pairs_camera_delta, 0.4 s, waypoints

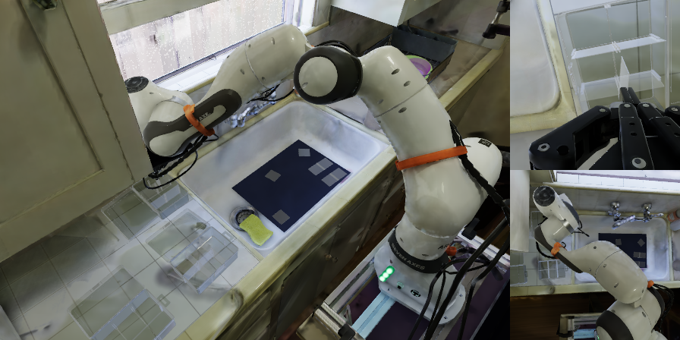R -313 17 1029, -8 64 77, -81 41 -42, 1. Camera 868, 0 -69 -73

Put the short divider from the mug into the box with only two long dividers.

position x=+2 y=+6 z=+3 rotation rx=-0.3 ry=-5.0 rz=-3.9 grip=-1
